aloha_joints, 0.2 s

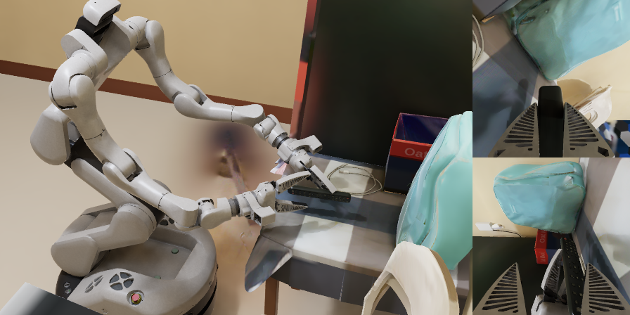R joints -34 7 21 -71 68 -58 12, 706 -27 137, 75 66 0, 0 0 -100, 119. L joints 29 2 1 -73 -66 36 7, 778 50 91, 83 -47 -32, 4 -51 86, 49. Base. Camera 997 -1459 1252, -29 77 -56, 94 35 0
[0.508, 0.042, 0.017, -1.278, -1.158, 0.626, 0.130, 0.41, -0.586, 0.120, 0.366, -1.231, 1.185, -1.011, 0.211, 0.99, 0.000, 0.000, 0.000]

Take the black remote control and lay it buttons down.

[0.500, 0.043, 0.067, -1.328, -1.097, 0.630, 0.236, 0.07, -0.603, 0.099, 0.358, -1.248, 1.213, -1.005, 0.198, 1.00, 0.000, 0.000, 0.000]
